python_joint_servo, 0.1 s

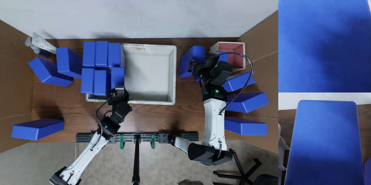R joints -14 100 84 -23 -7 -6, 496 -358 241, 77 -8 -63, -10 -100 0, 92. L joints -40 75 54 -18 -38 -15, 348 106 230, 86 11 -50, 2 -98 -18, 67. Camera 289 -12 867, 6 0 -100, -1 -100 0
right.servo_j([-0.248, 1.740, 1.469, -0.406, -0.124, -0.102])
right.gripper.move(0.092)
left.servo_j([-0.693, 1.306, 0.937, -0.320, -0.665, -0.268])
left.gripper.move(0.067)

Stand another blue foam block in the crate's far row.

right.servo_j([-0.241, 1.765, 1.356, -0.311, -0.121, -0.095])
right.gripper.move(0.093)
left.servo_j([-0.665, 1.305, 0.869, -0.264, -0.608, -0.230])
left.gripper.move(0.056)
